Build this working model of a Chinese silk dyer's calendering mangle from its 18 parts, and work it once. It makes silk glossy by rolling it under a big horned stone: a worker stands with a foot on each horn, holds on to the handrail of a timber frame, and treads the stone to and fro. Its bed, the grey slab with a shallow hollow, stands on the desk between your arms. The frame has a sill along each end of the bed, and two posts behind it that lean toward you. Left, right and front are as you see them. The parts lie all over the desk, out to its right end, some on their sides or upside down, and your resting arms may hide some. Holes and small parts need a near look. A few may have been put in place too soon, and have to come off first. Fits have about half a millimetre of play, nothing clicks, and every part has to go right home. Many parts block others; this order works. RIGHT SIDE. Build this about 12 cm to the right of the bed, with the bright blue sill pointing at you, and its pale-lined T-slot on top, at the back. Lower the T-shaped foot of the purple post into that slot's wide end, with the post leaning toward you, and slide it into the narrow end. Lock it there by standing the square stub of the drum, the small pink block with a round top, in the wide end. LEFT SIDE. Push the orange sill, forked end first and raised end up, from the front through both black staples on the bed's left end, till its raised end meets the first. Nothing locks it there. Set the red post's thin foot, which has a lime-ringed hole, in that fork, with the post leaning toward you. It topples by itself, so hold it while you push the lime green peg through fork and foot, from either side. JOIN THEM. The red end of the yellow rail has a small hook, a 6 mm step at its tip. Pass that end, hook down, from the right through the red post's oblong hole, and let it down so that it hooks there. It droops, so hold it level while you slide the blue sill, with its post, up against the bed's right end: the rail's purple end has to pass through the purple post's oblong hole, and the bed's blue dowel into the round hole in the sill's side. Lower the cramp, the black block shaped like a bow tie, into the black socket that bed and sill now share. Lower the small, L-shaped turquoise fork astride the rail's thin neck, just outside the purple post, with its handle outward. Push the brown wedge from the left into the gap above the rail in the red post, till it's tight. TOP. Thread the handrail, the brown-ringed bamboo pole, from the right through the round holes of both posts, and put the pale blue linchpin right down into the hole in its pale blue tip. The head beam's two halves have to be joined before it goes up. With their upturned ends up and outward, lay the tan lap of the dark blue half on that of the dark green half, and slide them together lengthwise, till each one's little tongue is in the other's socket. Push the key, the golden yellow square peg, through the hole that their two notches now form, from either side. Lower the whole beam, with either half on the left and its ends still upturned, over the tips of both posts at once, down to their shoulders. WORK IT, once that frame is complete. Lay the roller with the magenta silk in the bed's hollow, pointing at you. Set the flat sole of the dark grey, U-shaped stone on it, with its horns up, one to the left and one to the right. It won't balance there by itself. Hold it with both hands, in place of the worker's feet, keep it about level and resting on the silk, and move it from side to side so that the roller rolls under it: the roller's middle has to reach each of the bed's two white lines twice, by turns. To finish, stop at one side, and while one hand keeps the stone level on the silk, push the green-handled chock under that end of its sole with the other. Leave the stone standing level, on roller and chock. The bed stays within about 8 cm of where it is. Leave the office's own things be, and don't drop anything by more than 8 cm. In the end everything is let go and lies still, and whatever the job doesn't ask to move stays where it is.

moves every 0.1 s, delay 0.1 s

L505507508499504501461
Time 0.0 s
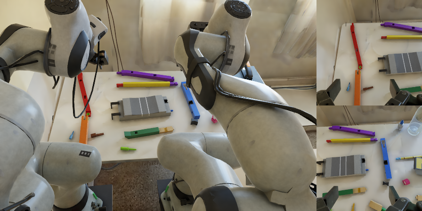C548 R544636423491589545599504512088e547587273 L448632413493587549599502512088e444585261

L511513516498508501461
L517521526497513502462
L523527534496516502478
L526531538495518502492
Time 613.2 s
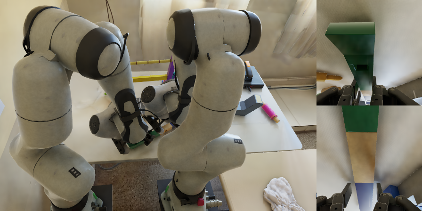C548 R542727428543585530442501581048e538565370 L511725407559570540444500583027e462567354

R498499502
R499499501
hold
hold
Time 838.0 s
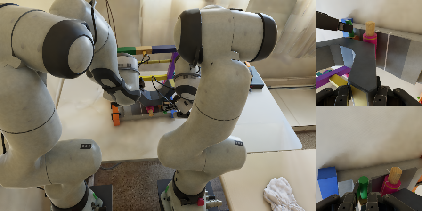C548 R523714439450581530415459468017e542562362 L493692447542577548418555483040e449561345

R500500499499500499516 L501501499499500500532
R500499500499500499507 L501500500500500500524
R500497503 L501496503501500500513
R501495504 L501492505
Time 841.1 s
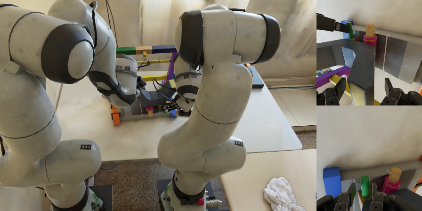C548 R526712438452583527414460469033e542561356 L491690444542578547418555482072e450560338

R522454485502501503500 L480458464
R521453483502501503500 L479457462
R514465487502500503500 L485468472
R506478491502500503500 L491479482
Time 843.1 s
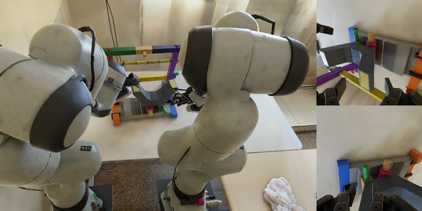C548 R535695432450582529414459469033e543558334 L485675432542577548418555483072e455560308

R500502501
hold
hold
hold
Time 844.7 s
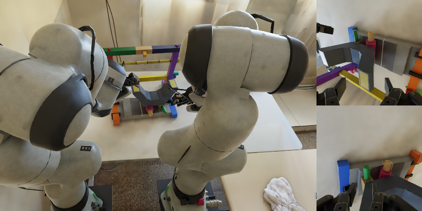C548 R535696433450582529414459469033e543558335 L484675432542577548418555483072e455560308

done
